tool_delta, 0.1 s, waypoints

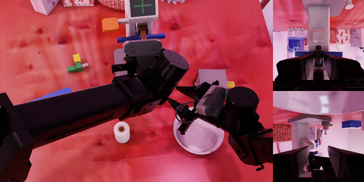R 102 615 328, -76 28 59, -62 -2 -79, 42. L 18 545 428, -11 35 93, -99 1 -12, 24. Camera 711, 0 88 48, 100 0 0

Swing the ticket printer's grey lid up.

R498501499499500498501 L499500514499500501476
